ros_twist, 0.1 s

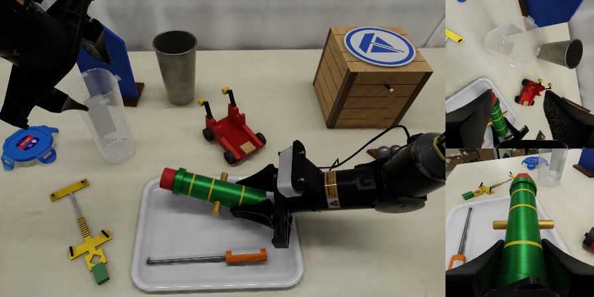R 273 -28 40, 14 89 -43, 98 -18 -4, 42. L 328 176 236, 47 -15 -87, 77 -41 49, 58. Camera 20 10 484, 63 -1 -78, 1 -100 2

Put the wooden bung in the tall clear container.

right_twist: {linear: {x: 0.003, y: -0.001, z: -0.001}, angular: {x: 0.01, y: 0.03, z: -0.02}}
right_gripper: {position: 0.000}
left_twist: {linear: {x: -0.068, y: -0.134, z: -0.188}, angular: {x: 0.04, y: 0.87, z: 0.50}}
left_gripper: {position: 0.056}
